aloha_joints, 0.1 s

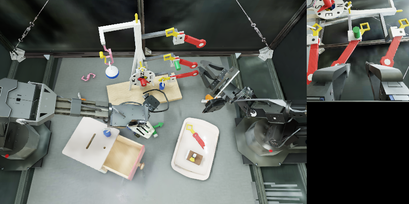R joints -29 -28 76 18 -54 -96, 206 -209 230, 68 73 6, 2 -10 99, 29. L joints 3 30 -6 -170 -80 128, 54 52 38, 16 23 -96, 60 75 28, 41. Camera -196 -27 821, 42 -2 -91, -2 -100 1
[0.060, 0.530, -0.104, -2.968, -1.396, 2.239, 0.64, -0.514, -0.485, 1.320, 0.310, -0.940, -1.678, 0.45]

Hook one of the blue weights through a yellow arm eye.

[0.069, 0.550, -0.071, -2.961, -1.343, 2.231, 0.65, -0.514, -0.485, 1.320, 0.310, -0.940, -1.678, 0.46]
